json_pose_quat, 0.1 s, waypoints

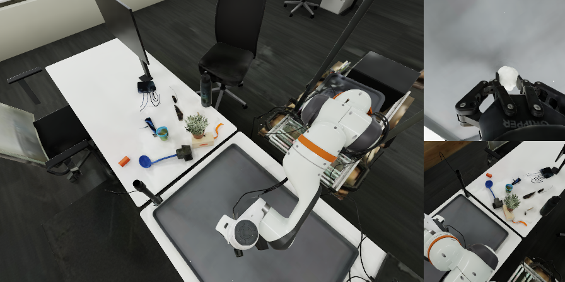R 664 31 57, 0 0 -100, 54 84 0, 39. Camera 771 -6 1002, -35 -38 -86, -74 67 0
{"arm": {"position": [0.664, 0.031, 0.057], "rotation": [0.001, -0.283, -0.959, 0.001], "gripper": 0.039}}

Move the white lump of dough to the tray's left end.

{"arm": {"position": [0.658, 0.031, 0.058], "rotation": [0.002, -0.277, -0.961, 0.001], "gripper": 0.000}}
